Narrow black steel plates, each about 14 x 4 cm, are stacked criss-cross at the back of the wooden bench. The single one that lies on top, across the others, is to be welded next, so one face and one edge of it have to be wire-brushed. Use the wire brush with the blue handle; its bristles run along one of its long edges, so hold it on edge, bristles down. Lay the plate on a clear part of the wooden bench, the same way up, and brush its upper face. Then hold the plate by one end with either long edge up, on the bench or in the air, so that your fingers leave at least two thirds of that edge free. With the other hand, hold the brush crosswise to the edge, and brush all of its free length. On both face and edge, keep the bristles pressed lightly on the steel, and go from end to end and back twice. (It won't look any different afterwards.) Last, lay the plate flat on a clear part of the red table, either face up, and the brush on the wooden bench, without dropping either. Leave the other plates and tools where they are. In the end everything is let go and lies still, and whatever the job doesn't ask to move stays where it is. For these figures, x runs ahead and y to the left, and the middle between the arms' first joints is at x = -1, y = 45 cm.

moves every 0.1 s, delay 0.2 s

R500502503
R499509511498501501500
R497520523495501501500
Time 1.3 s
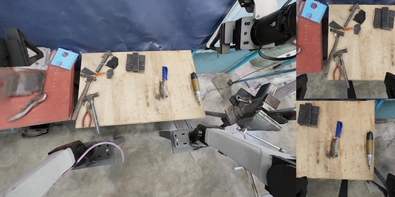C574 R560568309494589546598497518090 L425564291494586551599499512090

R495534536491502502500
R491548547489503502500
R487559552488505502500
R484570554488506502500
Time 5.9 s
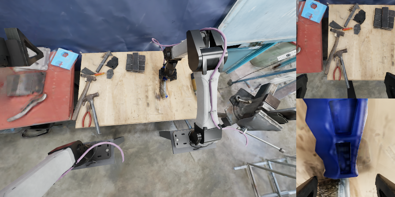C574 R540683333502599489600498500066 L425564291494586551599499512090

R496504510504499501500
R496502510504499501500
R496500510504498501500
R496499510504498501500
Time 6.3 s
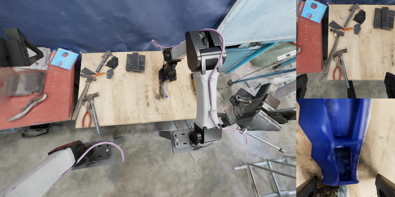C574 R540685332502599489600498500066 L425564291494586551599499512090

R496499510504499501500
R496499509503499501500
R496499508503499501500
R497499506
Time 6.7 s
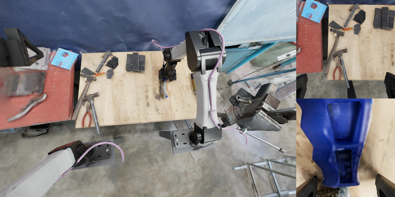C574 R539685333502600490600498500066 L425564291494586551599499512090

R498500504
R499499502
hold
hold
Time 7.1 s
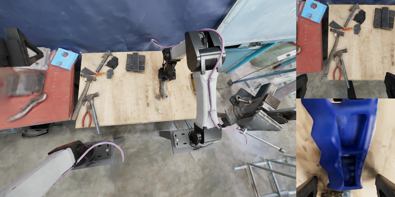C574 R539685335502600493600498501066 L425564291494586551599499512090

hold
R500500500500499500460 L503503503
R500500500500500500460 L505507505
R500500500500500500460 L511516511501500500500
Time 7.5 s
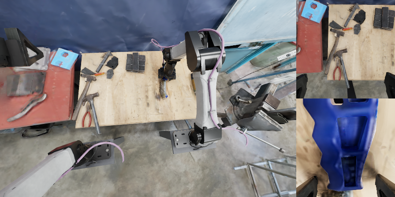C574 R539685335502600493600498501056 L425564291494586551599499512090

R500500500500500500463 L514521517
R500500500500500500463 L517523522505499501500
R500500500500500500463 L517520526507498502500
L516520528508497502500
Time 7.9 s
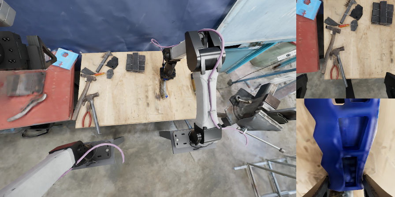C574 R539685335502600493600498501038 L430571293497588548600498509090

L516519530509496502500
R500494500 L516519531509496501500
R501488500 L516521531509496501500
R502480499500504500490 L516522532508496501500
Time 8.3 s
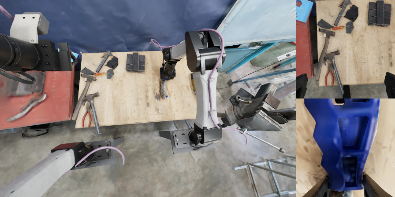C574 R539685335502600493600498501038 L437580299497587549600499507090

R503473498500508500490 L517524533507496501500
R505472496500515500490 L517524533507496501500
R506473497500521500490 L517524533508497501500
R506478497501526500490 L517524532508497501500
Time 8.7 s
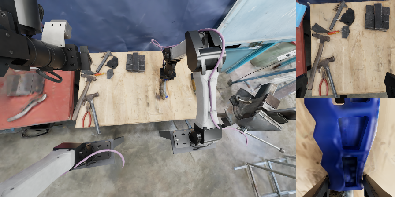C574 R539684334502600492600498499038 L444590306497586552600500507090

R509483495501530500490 L518523532508497500500
R509485494501531501490 L519523532508497500500
R508485499502532501490 L519523532508497500500
R507484503504532501490 L520524532508497500500
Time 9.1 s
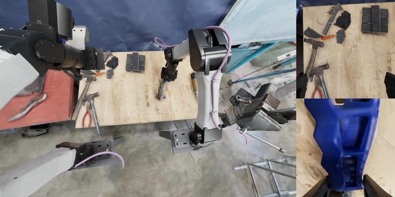C574 R540681332502599490598496479038 L450599313497584554600500506090

R506484504505532501490 L520525532508497500500
R506484503505532501490 L520525531508497500500
R506485504504533501490 L520524531508497500500
R507486504504533501490 L520524530507497500500
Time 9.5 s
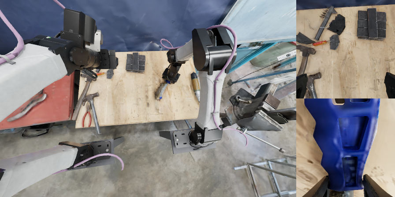C574 R542681330500599489588495453038 L458609321497583556600500505090

R507486504504533501490 L520524530507497500500
R507486503504532501490 L520524531507497500500
R507485503504532501490 L521521533508498500500
R507485504504532501490 L522518535509498500500
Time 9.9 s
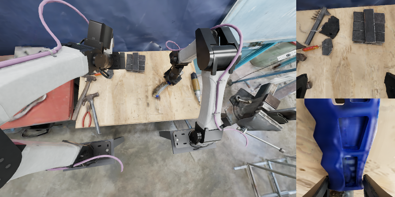C574 R544681329498599490571494430038 L464620327496582557600501505090

R507486504504532500490 L523516536510498499500
R507486504504533500490 L523517536510498499500
R507487503504533500490 L523518535509498499500
R508487502504533500490 L523519534509498499500
